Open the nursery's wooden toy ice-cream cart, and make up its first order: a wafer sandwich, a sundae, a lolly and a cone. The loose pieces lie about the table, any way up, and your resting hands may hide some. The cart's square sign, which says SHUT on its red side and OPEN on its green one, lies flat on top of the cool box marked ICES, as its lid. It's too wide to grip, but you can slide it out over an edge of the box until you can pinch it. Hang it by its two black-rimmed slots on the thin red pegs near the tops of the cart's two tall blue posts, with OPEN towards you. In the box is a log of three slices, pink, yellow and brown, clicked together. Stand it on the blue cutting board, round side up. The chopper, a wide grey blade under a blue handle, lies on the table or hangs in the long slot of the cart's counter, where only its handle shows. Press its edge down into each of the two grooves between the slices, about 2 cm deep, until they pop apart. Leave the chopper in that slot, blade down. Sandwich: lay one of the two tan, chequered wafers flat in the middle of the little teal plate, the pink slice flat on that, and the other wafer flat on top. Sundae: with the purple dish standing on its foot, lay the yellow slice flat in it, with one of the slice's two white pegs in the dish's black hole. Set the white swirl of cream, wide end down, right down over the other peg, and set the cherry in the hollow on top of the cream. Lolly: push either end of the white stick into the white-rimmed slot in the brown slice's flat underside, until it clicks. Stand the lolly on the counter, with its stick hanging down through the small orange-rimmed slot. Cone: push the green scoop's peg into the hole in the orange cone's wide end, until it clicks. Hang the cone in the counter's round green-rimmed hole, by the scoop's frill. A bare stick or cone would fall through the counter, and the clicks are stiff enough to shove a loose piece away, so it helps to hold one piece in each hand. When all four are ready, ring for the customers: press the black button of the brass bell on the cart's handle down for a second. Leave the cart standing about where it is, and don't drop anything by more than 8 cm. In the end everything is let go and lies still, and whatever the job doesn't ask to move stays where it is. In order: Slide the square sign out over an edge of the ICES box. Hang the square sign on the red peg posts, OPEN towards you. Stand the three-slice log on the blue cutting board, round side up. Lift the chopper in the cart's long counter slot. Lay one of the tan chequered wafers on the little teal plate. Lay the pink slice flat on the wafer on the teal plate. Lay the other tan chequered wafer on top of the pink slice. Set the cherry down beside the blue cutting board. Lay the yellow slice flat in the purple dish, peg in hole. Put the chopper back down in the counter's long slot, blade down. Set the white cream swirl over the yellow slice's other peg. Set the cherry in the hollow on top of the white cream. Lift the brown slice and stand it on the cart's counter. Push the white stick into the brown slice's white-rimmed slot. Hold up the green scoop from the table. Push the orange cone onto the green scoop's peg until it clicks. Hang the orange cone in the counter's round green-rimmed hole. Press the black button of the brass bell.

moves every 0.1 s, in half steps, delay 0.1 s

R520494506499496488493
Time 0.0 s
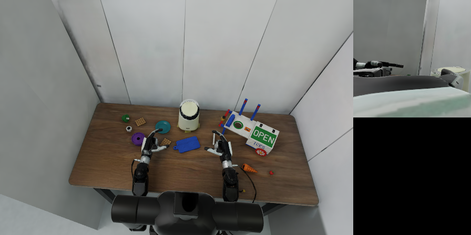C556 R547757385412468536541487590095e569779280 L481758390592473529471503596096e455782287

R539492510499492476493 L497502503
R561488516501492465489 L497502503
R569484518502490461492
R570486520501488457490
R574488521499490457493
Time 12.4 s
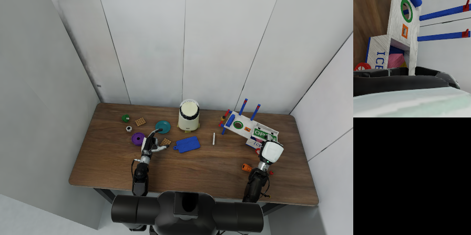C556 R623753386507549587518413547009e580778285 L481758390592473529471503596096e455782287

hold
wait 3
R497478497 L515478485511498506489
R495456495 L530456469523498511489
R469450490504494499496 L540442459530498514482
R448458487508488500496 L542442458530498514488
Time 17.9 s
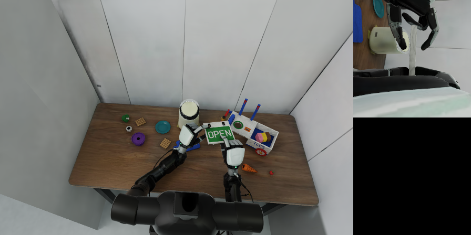C556 R558731374457519588492402517009e572779274 L541732384596504528498403523035e461770328

L515500501
L508498500500502500467
L504498499502502500467
L502500500500500500493
hold
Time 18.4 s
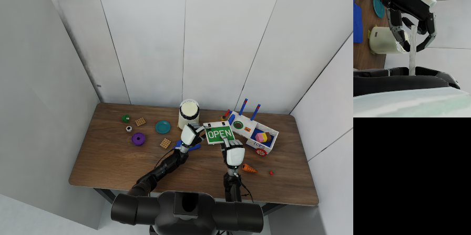C556 R558731374457519588492402517009e572779274 L543732385596505528498403523009e463769329

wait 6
R500500500498500500532
R500500500500500500532
R500500500500500500520
R500502500500500500506
hold
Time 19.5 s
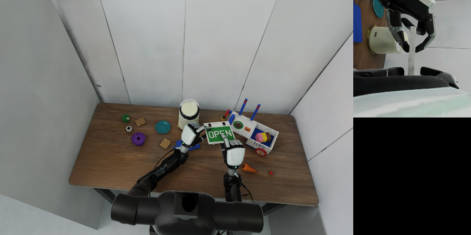C556 R558731374457519588492402517028e572779274 L543732385596505528498403523009e463769329

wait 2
R515496476498500502510
R530490451498502502510
R527494455498502498507
R533496454495500497508
R540492447491496498507
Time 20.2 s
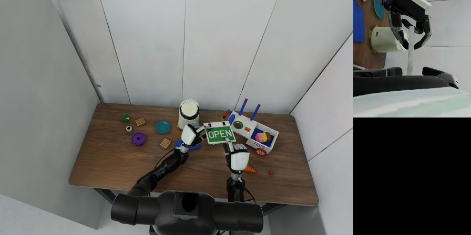C556 R562729367456518588493402517036e576778268 L543732385596505528498403523009e463769329

R539490451493498495505
R544494476482494492506 L498504500510502508496
R553496499470488492506 L498508500520504516496
R562494513466486487506 L495510505527506523496
R562490522468486484505 L496510509530506526496
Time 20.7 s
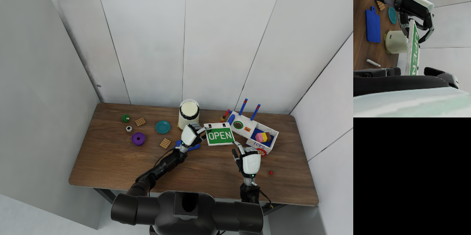C556 R572729361450533580491406533042e592771260 L544734384596509527505401515009e461768332

R556494531466488485500 L496510509533506528496
R549498537466488485500 L496510509532506526496
R533500540466486487500 L496508509532506526496
R524500546466486487500 L498508509533504528496
R507502552466486487500 L498508509533504528496e472448549
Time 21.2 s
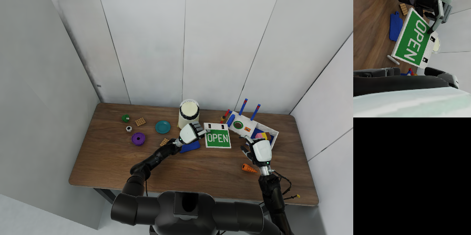C556 R582729368443559558477422558043e618757269 L543738385593524527528405488009e454760342

R496502558466486487500 L495508507532506526496e474444549
R478504562465484489500 L496508509534506527496
R473502563467484489500 L496506511534504527496
R467502564467484491500 L496504511532504526496
R467504564467486491500 L496504509532504526496
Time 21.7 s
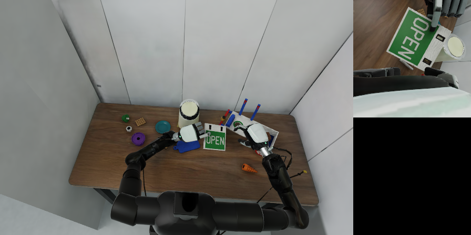C556 R578733380443577528463445575043e629744289 L542742386588537530547420462008e449749351

R462508563467484491500 L496504509532506526496
R458508560468484493500 L496504511532506526496
R457510558468484493500 L498502509534504525496e489438533
R457510556468484493500 L499502506532504526496e488438531
R469504537481488496500 L499502504522504518496
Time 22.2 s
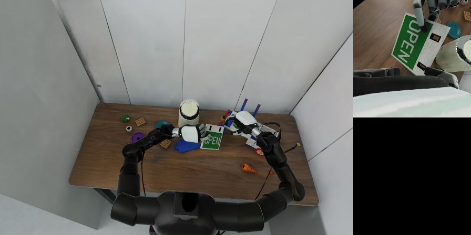C556 R571737392447585496450473582043e628734313 L542745387580547538560446441008e446738357

R470502533483490497500 L499500506519504514496
R471508529481488496500 L499502506519502514496
R474514530478490494500 L497502507519502514496
R478502521487492499500 L499496504512502510496
R481500518489494498500 L499498506515502511496e497464513
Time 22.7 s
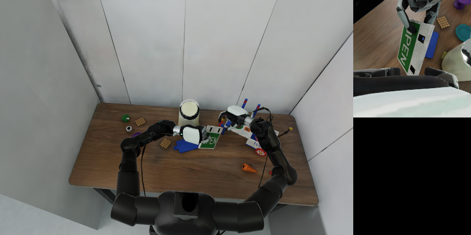C556 R565740399451584478443488581043e621728327 L541747387574551543564464432008e445730361

R484504514489494498500 L499502506517502513496e497462513
R484506514489494498500 L499502504517502513496
R486506511491496498500 L499498504515502511496
R490504508494496499500 L499496504510500508496
R493500504 L499500506517502513496
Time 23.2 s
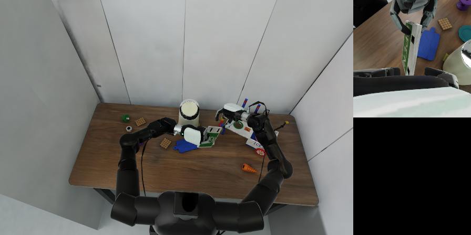C556 R562741403453583470440495580043e618726333 L541748388570553548565478428008e445724363

L499506506527504521496
Re506488499 L499504506527504521496
Re508486498 L499498504522504518496e502450512
L498496502512502510496e502464508
R504498501 L499496504505500505496
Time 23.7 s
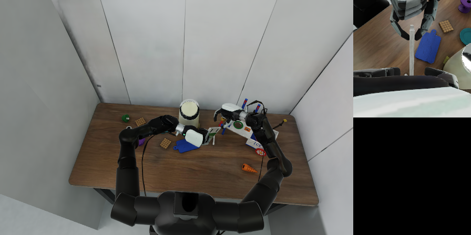C556 R561742403453582468439496579043e617725334 L541751388564554555565501424008e445717365

L501496504
L501494504
L499496504
L498496502
L498498502
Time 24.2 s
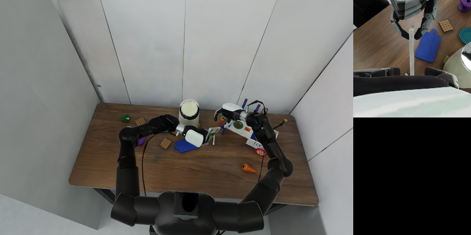C556 R561741403453582468439496579043e618724334 L541751389563554555565503424008e445715366

hold
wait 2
R491516494
R481534488500500502500
R475544481
R477548480498500502500
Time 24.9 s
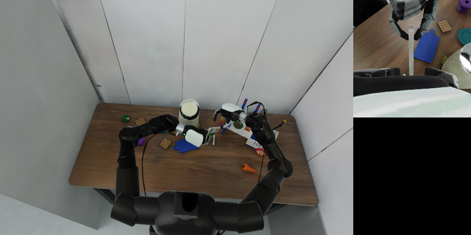C556 R559743402452583470439494579043e618725333 L540750389563554556565502424008e445715366

R482536483
R485526489500500500493
R488524492500502500493
R488520492
R492516493
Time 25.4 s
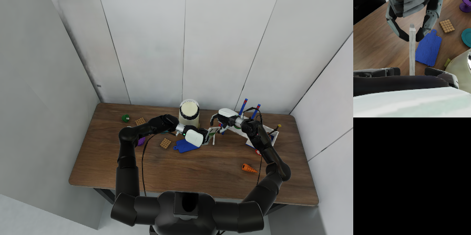C556 R556749400452582470439493579043e617731331 L540750389563554556565502424008e445715366

R492514493498500498492
R493516495500500498492
R491518494
R491518494
R493512495498500500468
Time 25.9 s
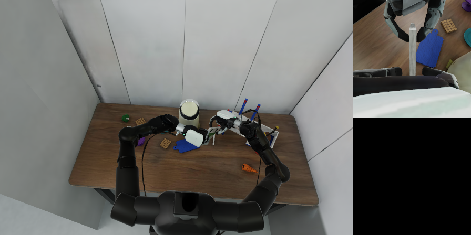C556 R554752398452582469439494579035e617732330 L540750389563554556565502424008e445715366

R495508497500502500468
R498504498500502500494
hold
hold
hold
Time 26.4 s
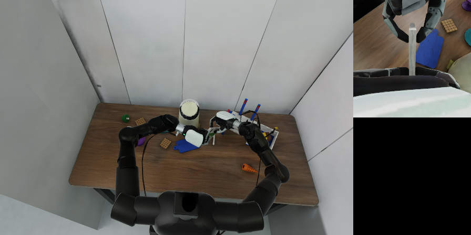C556 R554753398452582470440494579009e616733330 L540750389563554556565502424009e445715366

hold
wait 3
L502498500500500498532
L502498500500500498532
L500498500500500500520
L500504498500500502506
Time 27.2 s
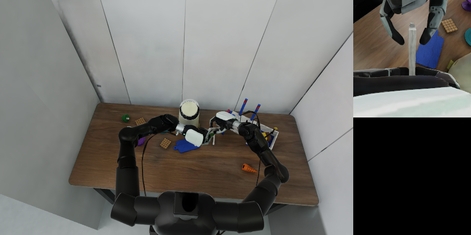C556 R554754398452582469440494580009e616734330 L541750389564553556565502424027e445715366

L500504498
hold
hold
L481488486500500500511
L463472469498500500511
L450456468494496493509
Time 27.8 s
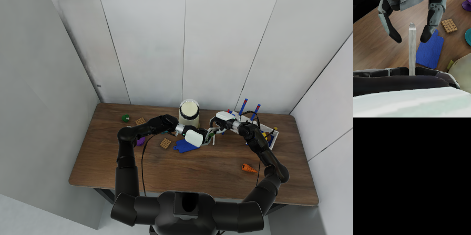C556 R554754398452582469440494580009e616734330 L539748387564553556565502424033e442714365

L449448474491490486506
R509486502509506496496 L461448488485482479500
R519474502521514493496 L469456498480478476500e446510479
R520462498529518492496 L474458503478478474500e457518479
R523460495532522489496 L475458505480478474500
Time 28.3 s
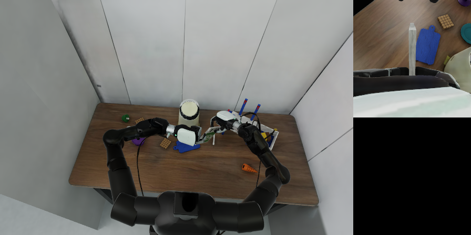C556 R555751399453586480444489582009e617734328 L531736384564550558573483434036e428714361

R518460490532520489496 L473458508478476474500
R514460487533518491496e495534477 L473458508478476472500
R514462489532518489496e481550479 L467460509478476472500
R512462489529520494496 L463464510478478474500
R508464488529518494496 L456468513476478474500
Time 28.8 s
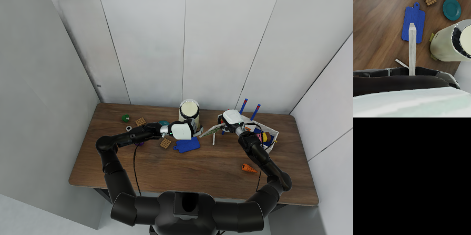C556 R562741399464592515459470586009e618740322 L526724386563547562577456455036e419719355

R510464492531520493496 L453470518476476474500
R510466492529520494496e452560488 L445474522476476474500
R510468490529518494496 L441476521476476474500
R510468492529518492496 L434480524477478476500e467540458
R511468494529518492496e452548488 L430484527477478476500e470544455
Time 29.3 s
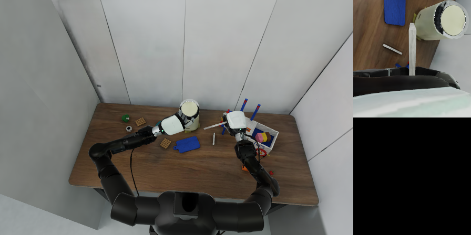C556 R567732398479586546472449581009e610752319 L515716391561546565571433481036e412724349

R501482496518510496496e449546490 L449494521482486483500
R501488496516510497496 L449498519483486485500
R514478497523516493496 L439494523480484482500
R507480496519510494496 L445494522485486485500e483530467
R503486497517510492496e442540488 L443498520485486487500e486534464
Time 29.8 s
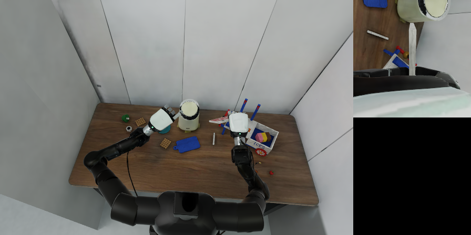C556 R571725398492576565479435573009e601760317 L502712396559547565561421502036e406730341

R512480499520516490496e426546487 L435498522480484482500
R510486500516514497496 L441500521482486483500
R513490501511516496496 L439502521483486485500
R519486502512522491496e440524496 L431502523480486484500e484522464
R515488503512518489496e436524497 L431502523483484485500e489526466
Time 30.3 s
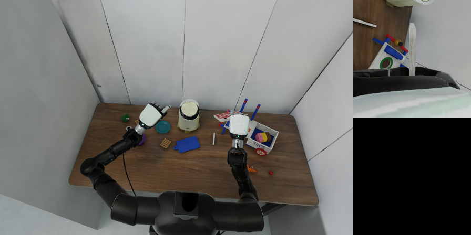C556 R575719397508565576483426565009e590766315 L489710402559549564549415520036e403735334

R511496504505518493496 L431506521483486485500
R521496504501524494496 L429512521482488483500
R521492504501524494496 L423512523483486485500
R515494505496522493496 L419512523483486485500
R516498507492522493496e458498521 L421510521483486485500e487514468
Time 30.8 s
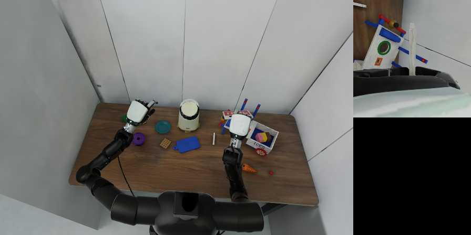C556 R581717397529560575491424565009e579769316 L472711407559551563534414538036e399737327

R516500507492522493496e456496522 L419510521483486485500e489516470
R508500507495512497496 L450510513488492490500
R516504509489518498496 L453512512488492490500
R529506510483528497496 L446510514485492487500
R533510520478532503496 L457508511490494492500
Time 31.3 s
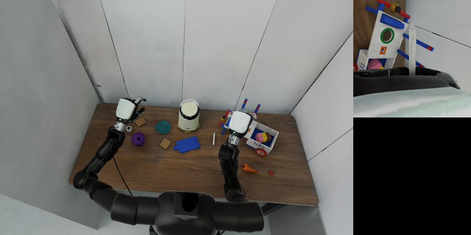C556 R586718397545563563501429571009e572768321 L458711411560551561520416551036e396739323

R530512526477530507496 L479504507
R528514537474526514496 L498504498
R527514541473522518496e448452564 Le505512497
R526514548472518524496e446444565 Le508514498
R521520551474516530496
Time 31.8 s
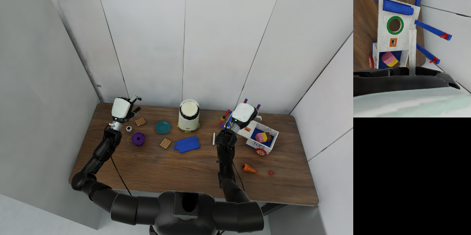C556 R595722403550579536525447581009e564759333 L454712413559552561517417554036e396738321

R519520551474514532496
R517516550478510531496
R509506535486506519496e475450538
R510504529489506517496e474456532
R510508527489506517496
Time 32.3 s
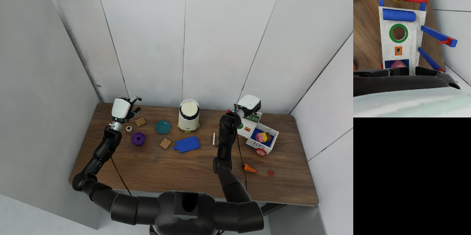C556 R599727413534593516543470585009e558747345 L454712413560552561517417554036e396739321

R506508527489504515496
R507504523490504512496
R505502515494504509496
R507500513495504507496e489474515 Le506510501
R507502513495502507496e487474515 Le508512500
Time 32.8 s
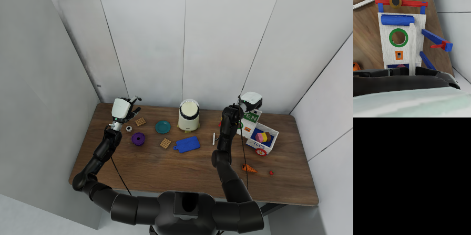C556 R600729417525597507549481585009e557739350 L454712413559552561517417554036e396740321

R505504515494502509496
R503504516492502510496
R505502513493502508496
R504498507
R502498502
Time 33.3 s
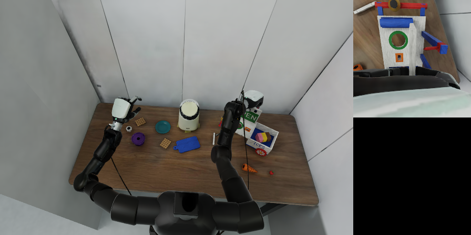C556 R602730420519598502551488585009e556734353 L454712413560552561517417554036e397741321

hold
hold
hold
R503506505
R508510509497500503496
R510512508
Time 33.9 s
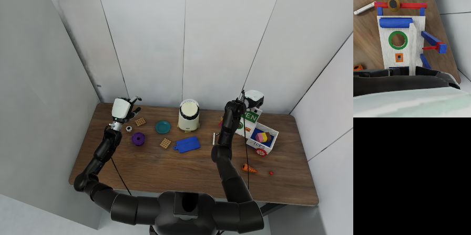C556 R602731420518598501552489585009e556733354 L454712413560552561517417554036e397741321

R508508509497500503496
R506504511
R507502513
R509500512
R506500507
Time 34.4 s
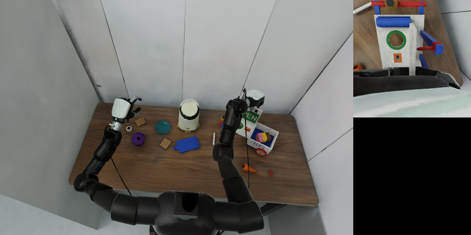C556 R604733422516599499552492585009e558732354 L454712413560552561517417554036e397741321

R503498503
R501498504
hold
hold
hold
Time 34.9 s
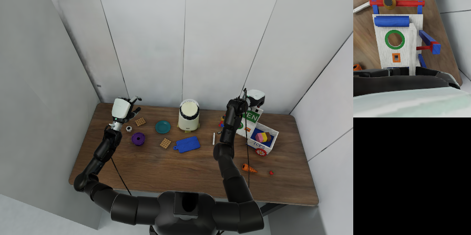C556 R604733423516599499552492585009e558731355 L454712413560552561517417554036e397741321

hold
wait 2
R499498506
R502498512
R505500515497500503496
R509500514495500503496
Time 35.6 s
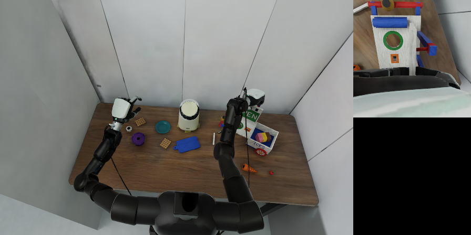C556 R605733424516599499552492585009e559730355 L454712413560552561517417554036e397741321

R506498509
R506498509496500501496
R506502511495500503497
R506502507
R505504505
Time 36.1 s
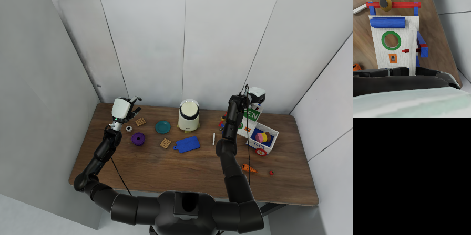C556 R606733427514599495552497585009e561726357 L454712413560552561517417554036e397741321

R503508505496500501497
R500510502
R500504500
hold
hold
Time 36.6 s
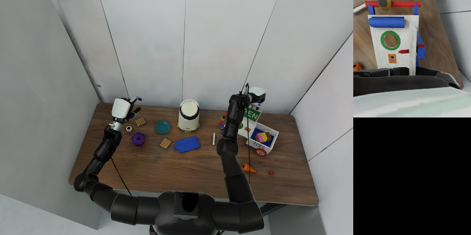C556 R607734428513599493552499585009e562724358 L454712413560552561517417554036e397741321

R500500500500500500521
R500500500500500500521
R500500500500500500512
R500500500500500500505
hold
hold
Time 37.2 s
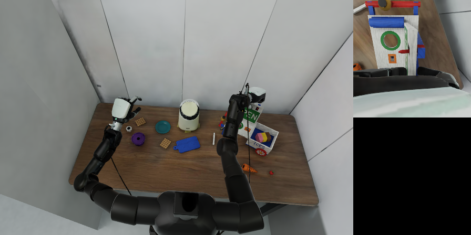C556 R607734428513599493552499585017e562724358 L454712413560552561517417554036e397741321

hold
R499478496
R498454492
R511434494502498500509
R524426497506494499509
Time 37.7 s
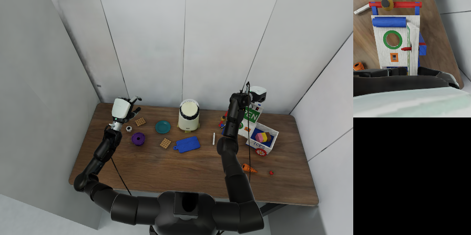C556 R607730427513599493552500585019e562722358 L454712413560552561517417554037e397741321

R549442498510490498530
R569462498509486496528
R579474495509486496515
R583494484507484496512
R583506478507478494511
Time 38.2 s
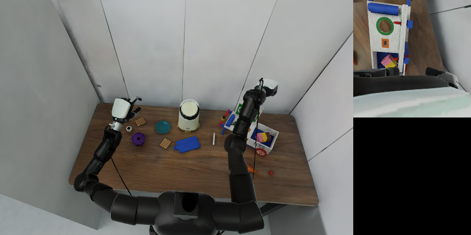C556 R618718428514599503541491591048e571719359 L454712413560552561517417554037e397741321

R571510479505482495507
R559536469501482496519
R543556464499476496519e578566453
R539562463497480497511e588568442
R543572450489486494505
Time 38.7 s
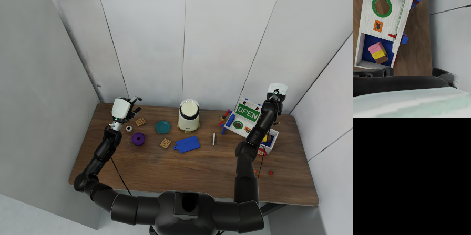C556 R629722424513598514520484597069e585728352 L454712413560552561517417554037e397741321

R532574446489482496500
R522572448491480498500e574556425
R519576445489484498500
R512578442486486501500
R502574444486486503500
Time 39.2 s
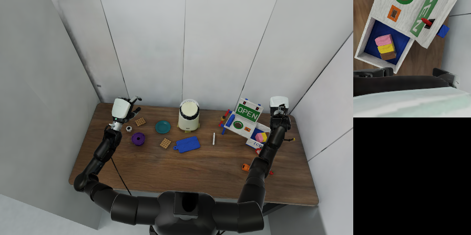C556 R633737414509599512504488599070e602740338 L454712413560552561517417554037e397741321

R501570447488486501500
R500564453488488501500
R499558459490488500500
R499546465492490500500e540510447
R501532475494494499500e539502455
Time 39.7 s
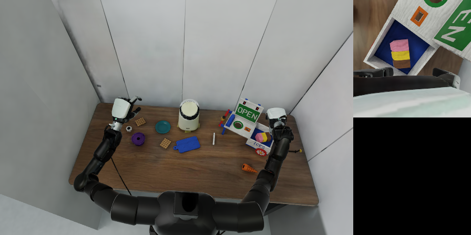C556 R631749405503600506493494600070e609747326 L454712413560552561517417554037e397741321

R506528478493496497500
R502524481494496499500
R499522484496496501500
R497518486496494501500e532490467
R498518488496494501500e539484463
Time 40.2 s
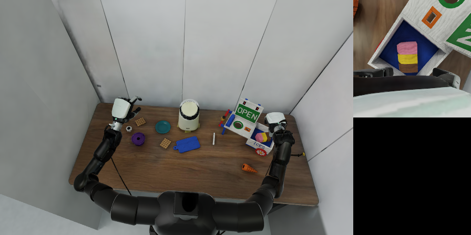C556 R631754401502600504489496599070e614748319 L454712413560552561517417554037e397741321

R509518484495498497500
R505520485
R498516490498498498500e523488475
R497510495e523486481
R505508493
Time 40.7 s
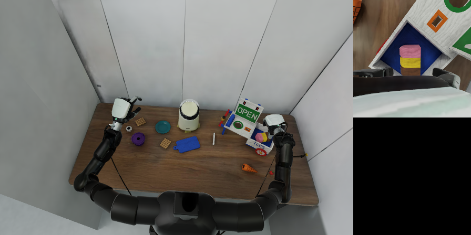C556 R631756399501600503487497599070e620745313 L454712413560552561517417554037e397741321

R503506495
R498504498
hold
hold
hold
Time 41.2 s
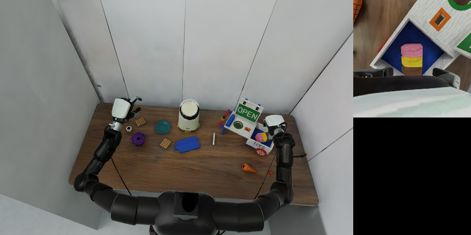C556 R631757399502600502486498599070e622744312 L454712413560552561517417554037e397741321

hold
hold
hold
hold
R502524500
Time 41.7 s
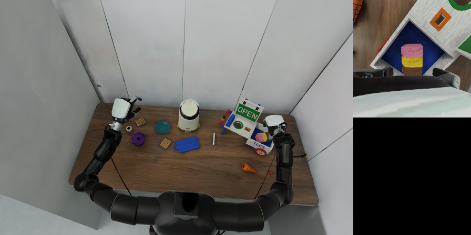C556 R631757399502600502486498599070e622745311 L454712413560552561517417554037e397741321

R502546500
R501558496e508506478
R497562495e511500477
R499548494494500501500
R505534495
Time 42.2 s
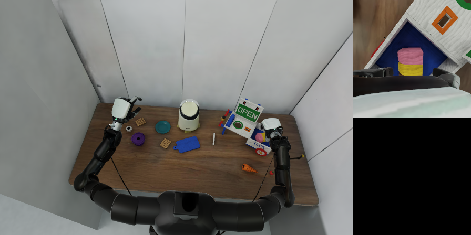C556 R630766399502600503486498599070e622746308 L454712413560552561517417554037e397741321

R503526497
R502524498
R503524497e510492490
R502516500e514488491
R502516498
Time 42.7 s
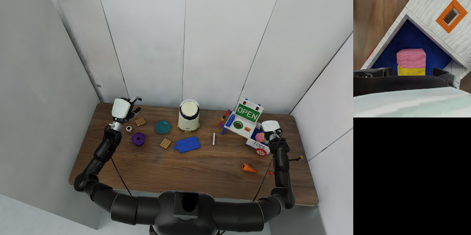C556 R630771399501600502486498599070e622747306 L454712413560552561517417554037e397741321

R506514499
R504516499
R502518498
R502510498500500498460
R502506498500500498460e505494497
